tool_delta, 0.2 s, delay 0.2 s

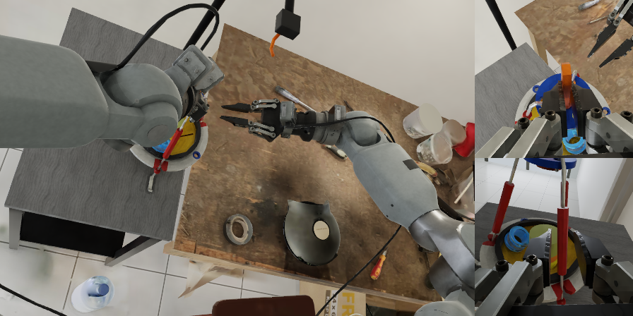R 343 747 415, -95 28 9, 5 -16 99, 23. L 249 673 400, 48 71 51, 73 0 -68, 6. Camera 926, 42 84 35, 90 -44 0

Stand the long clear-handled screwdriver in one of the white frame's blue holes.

R484516448496489501493 L510500490500500500494
